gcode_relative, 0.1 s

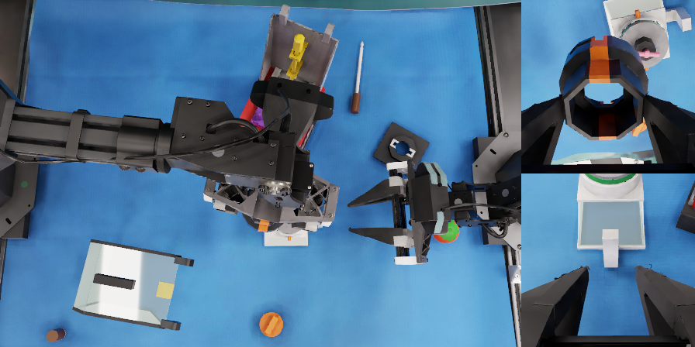R -58 -154 75, -2 86 -50, 100 2 0, 33. L -58 -12 191, 0 4 -100, -20 -98 -4, 52. Camera -153 3 790, 22 -1 -97, 1 -100 1

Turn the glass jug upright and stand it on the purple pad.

T1 G91 G1 X0.0 Y0.0 Z0.0 A0.0 B0.0 C0.0 S32.9
T2 G91 G1 X-0.8 Y-5.2 Z-4.0 A0.0 B0.0 C1.0 S11.3
